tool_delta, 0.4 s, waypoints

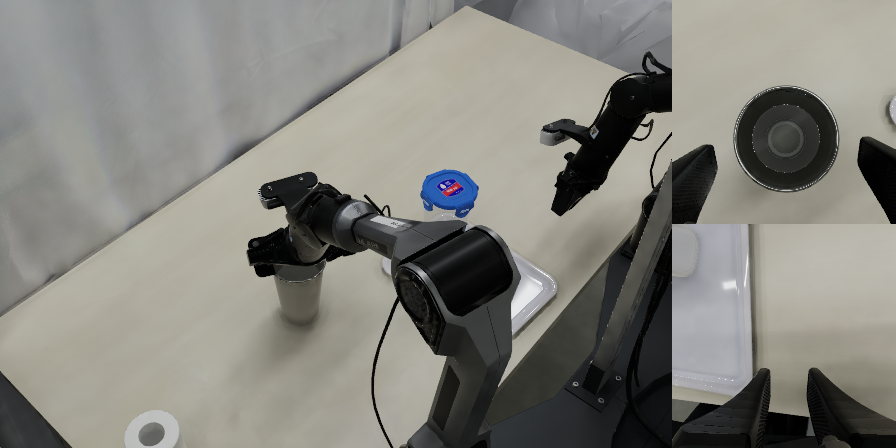R 381 862 877, -31 95 -10, 69 29 67, 25. L -58 806 715, -17 87 47, 95 1 32, 99. Camera 964, 0 72 69, 100 1 0

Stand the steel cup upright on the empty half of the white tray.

R500500500500500500501 L499500549500500499501
